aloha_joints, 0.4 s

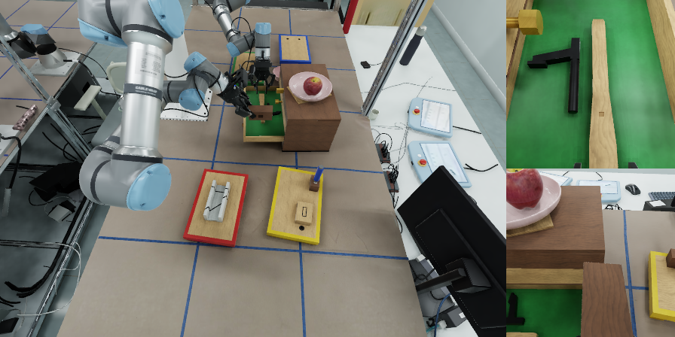R joints 16 -100 141 -75 60 73, 380 -319 253, 66 5 -75, 7 -100 0, 43. L joints -29 -127 -90 -124 -116 7, 412 7 97, 2 -45 -89, -100 -6 0, 46. Camera 415 -1131 1006, -2 57 -82, 100 5 1
[-0.514, -2.219, -1.564, -2.161, -2.022, 0.117, 0.52, 0.275, -1.750, 2.457, -1.318, 1.053, 1.267, 0.49]

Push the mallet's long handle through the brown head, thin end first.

[-0.509, -2.225, -1.546, -2.172, -2.016, 0.113, 0.52, 0.275, -1.750, 2.457, -1.318, 1.053, 1.267, 0.03]
